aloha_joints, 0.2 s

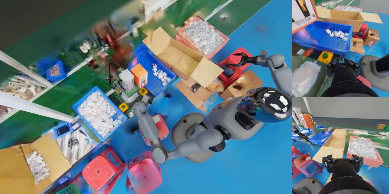R joints -128 52 109 122 50 -34 -51, 300 -457 257, 76 30 -57, 37 -93 -1, 103. L joints 21 -35 8 -83 -15 27 70, 526 235 67, 19 -58 -79, -95 -31 0, 28. Camera 261 526 1373, 22 -19 -96, -65 -76 0
[0.364, -0.606, 0.143, -1.445, -0.255, 0.467, 1.222, 0.27, -2.226, 0.904, 1.895, 2.123, 0.879, -0.601, -0.898, 1.00]

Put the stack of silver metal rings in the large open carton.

[0.371, -0.626, 0.152, -1.436, -0.248, 0.462, 1.201, 0.26, -2.226, 0.904, 1.895, 2.123, 0.879, -0.601, -0.898, 1.00]
